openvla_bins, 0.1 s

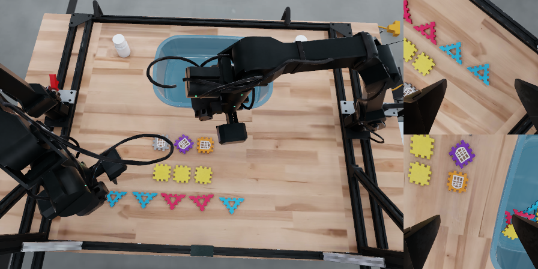R 48 -51 668, -15 28 95, -14 -95 26, 79. L -243 134 619, 15 49 86, -81 55 -18, 79. Camera 778, 1 -32 -95

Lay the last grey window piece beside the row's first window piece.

127 114 142 125 141 155 255 128 128 128 128 128 128 255
